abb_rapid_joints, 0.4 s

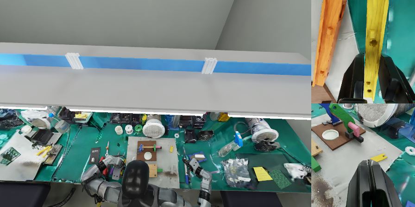R joints 15 -60 -30 2 47 -2 71, 229 -266 162, 61 71 -36, 77 -63 5, 0. L joints -42 78 -43 -20 35 -54 -69, 174 183 30, 1 -1 -100, 11 99 -1, 15. Camera -48 -66 1090, 64 3 -76, 7 -100 2
T_ROB_R: MoveAbsJ [14.8,-60.0,-29.6,1.6,47.2,-1.5,71.3], vmax, fine, tool0;
T_ROB_R: g_MoveTo 0.0;
T_ROB_L: MoveAbsJ [-41.5,77.8,-43.1,-20.2,35.0,-53.5,-68.9], vmax, fine, tool0;
T_ROB_L: g_MoveTo 14.8;

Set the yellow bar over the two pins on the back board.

T_ROB_R: MoveAbsJ [16.6,-59.7,-29.5,1.5,47.8,-0.5,72.3], vmax, fine, tool0;
T_ROB_L: MoveAbsJ [-52.1,79.6,-43.4,-17.9,24.0,-67.8,-73.0], vmax, fine, tool0;
T_ROB_L: g_MoveTo 0.0;
